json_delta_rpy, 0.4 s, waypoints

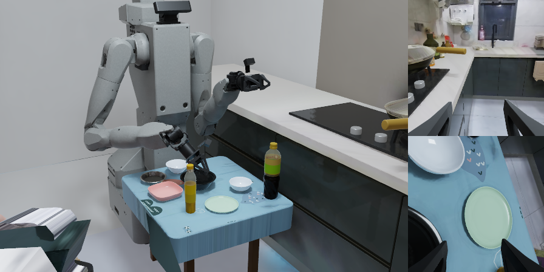R 509 -26 107, 63 41 -66, 78 -31 55, 54. L 537 230 463, 99 7 12, 7 -100 0, 53. Camera 1974 -814 875, -83 44 -34, 47 88 0

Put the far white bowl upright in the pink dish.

{"right": {"position": {"x": -18.5, "y": 100.0, "z": -23.5}, "rotation": {"roll": -21.2, "pitch": 9.5, "yaw": 19.5}, "grip": 0.54}, "left": {"position": {"x": 0.0, "y": 0.0, "z": 0.1}, "grip": 0.60}}
